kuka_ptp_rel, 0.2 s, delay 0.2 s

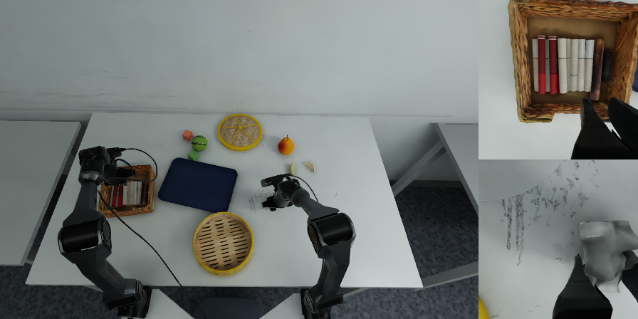R joints 16 108 -60 0 37 0, 343 -193 22, 15 5 -99, 30 -95 0, 42. L joints 16 102 -84 -2 69 6, 365 390 152, 14 1 -99, 16 -99 1, 23. Camera -103 -31 1045, 54 -1 -84, 1 -100 2

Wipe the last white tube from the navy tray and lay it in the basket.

R: GRIP(38.1)
L: GRIP(22.9)
